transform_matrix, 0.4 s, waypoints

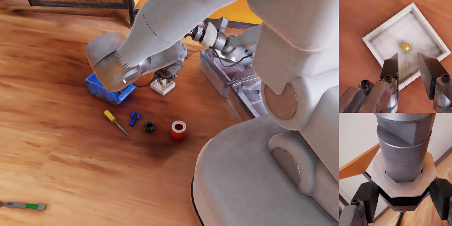R 525 130 308, 43 84 34, 73 -11 -68, 52. L 484 150 38, 45 -8 -89, -16 -99 0, 22. Camera -350 484 867, 60 -26 -75, -40 -92 0
right matrix: 0.529 0.729 0.434 0.525 -0.539 -0.106 0.835 0.130 0.655 -0.676 0.337 0.308; gripper: 0.052
left matrix: 0.877 -0.164 0.451 0.484 -0.144 -0.986 -0.078 0.150 0.457 0.004 -0.889 0.038; gripper: 0.022

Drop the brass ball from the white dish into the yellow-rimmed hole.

right gripper: 0.011
left matrix: 0.877 -0.161 0.452 0.497 -0.143 -0.987 -0.074 0.149 0.458 0.000 -0.889 0.017
